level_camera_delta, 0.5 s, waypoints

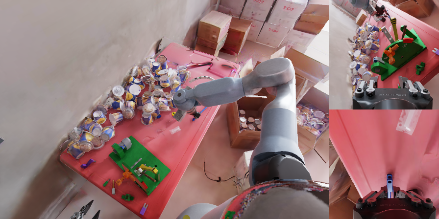R 183 891 620, 33 89 32, -72 2 70, 12. L -238 708 115, 22 50 84, 38 75 -55, 46. Camera 906, 0 80 60, 100 0 0

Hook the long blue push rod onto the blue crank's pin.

R498493499500500500488 L500500500500500500501
